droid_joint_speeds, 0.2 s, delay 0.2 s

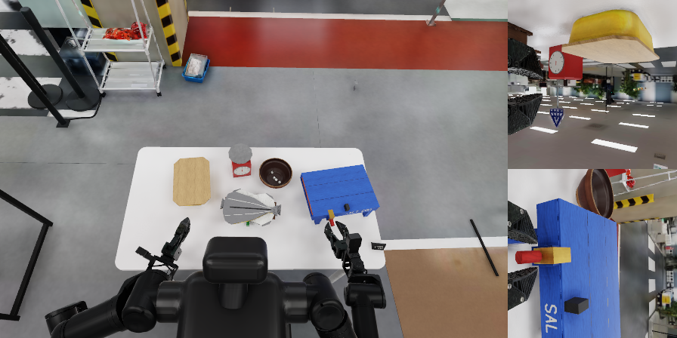R joints 47 -26 -27 -124 -32 14 14, 358 -402 116, 89 13 -43, 14 -99 -1, 31. L joints 34 62 -30 -121 129 -25 -38, 355 218 145, 93 -37 0, 0 0 100, 20. Camera -88 -32 1374, 49 -2 -87, 0 -100 2

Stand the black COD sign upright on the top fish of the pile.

[0.46, 0.12, -0.40, -0.41, -0.20, 0.05, 0.08, 0.67, 0.00, 0.00, 0.00, 0.00, 0.00, 0.00, 0.00, 0.78]
